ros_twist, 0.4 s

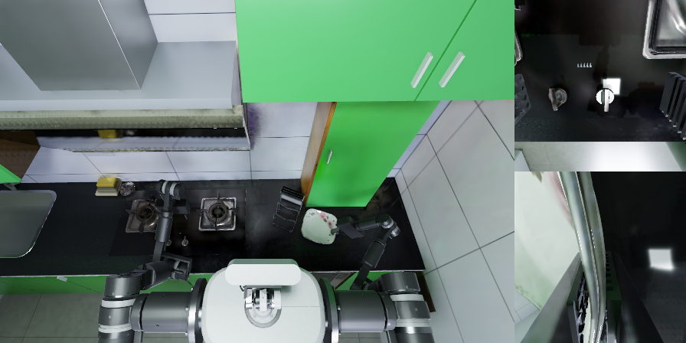R 444 -392 26, 7 68 -73, -23 -70 -67, 9. L 478 420 173, -3 1 -100, 0 -100 -1, 80. Camera -94 2 1419, 56 1 -83, 0 -100 -2

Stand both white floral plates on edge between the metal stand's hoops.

right_twist: {linear: {x: -0.007, y: -0.002, z: 0.054}, angular: {x: -0.05, y: 0.00, z: 0.04}}
right_gripper: {position: 0.000}
left_twist: {linear: {x: 0.000, y: 0.000, z: 0.000}, angular: {x: 0.00, y: 0.00, z: 0.00}}
left_gripper: {position: 0.080}
